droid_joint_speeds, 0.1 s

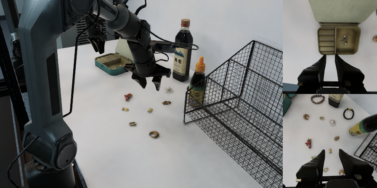R joints 31 98 -61 -2 32 -9, 343 -96 96, 34 20 -92, 64 -77 6, 42. L joints 0 92 -52 -4 45 -10, 302 292 83, 14 0 -99, 21 -98 3, 24. Camera -8 -715 507, 38 76 -53, 89 -45 0

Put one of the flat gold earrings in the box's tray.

[-0.34, -0.20, 0.27, 0.01, 0.00, 0.04, 0.52, -0.34, 0.02, -0.02, 0.00, 0.03, 0.05, 0.75]
